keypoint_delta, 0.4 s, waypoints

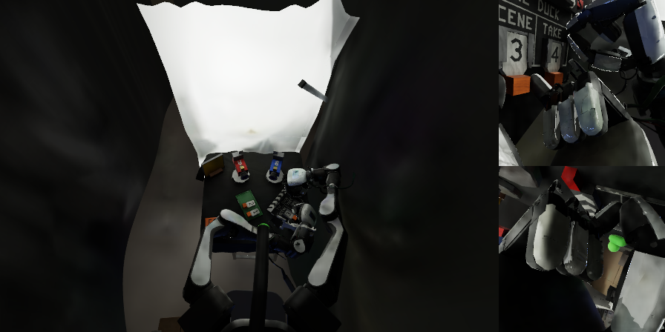R 203 1166 581, -23 76 -61, 95 4 -31, 0, tips 35 81 60, 34 58 66, 21 72 4, 37 72 -9, 51 70 -22. L 198 1161 463, -8 98 17, 66 -7 74, 29, tips 27 -100 82, 26 -45 83, 14 -73 20, 29 -74 7, 44 -78 -6. Camera 1182, -1 84 54, 100 1 0

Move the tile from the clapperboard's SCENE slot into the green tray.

R495510499507503501507501501t500500500i500500500m500500500 L500503499498500498504501505t500501500i500500500
